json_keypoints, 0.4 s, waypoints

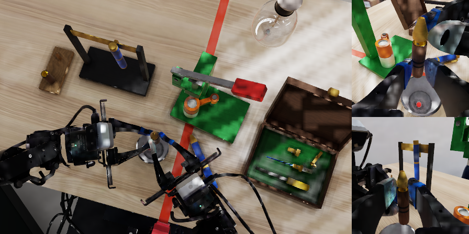R 233 42 144, 63 74 22, 76 -65 1, 14. L 236 56 106, 39 -91 -17, -92 -39 -2, 15. Camera 135 -21 818, 21 6 -98, 27 -96 0
{"right": {"points": [157.6, -46.7, 117.0, 220.4, 53.5, 143.5, 246.3, 31.3, 144.0]}, "left": {"points": [189.0, 164.5, 126.4, 219.7, 48.9, 106.2, 252.3, 62.9, 106.8]}}

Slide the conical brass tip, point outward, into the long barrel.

{"right": {"points": [157.6, -46.7, 116.5, 216.1, 57.2, 143.0, 250.7, 27.5, 143.6]}, "left": {"points": [189.0, 164.2, 126.4, 226.7, 51.6, 106.4, 245.1, 59.5, 106.7]}}
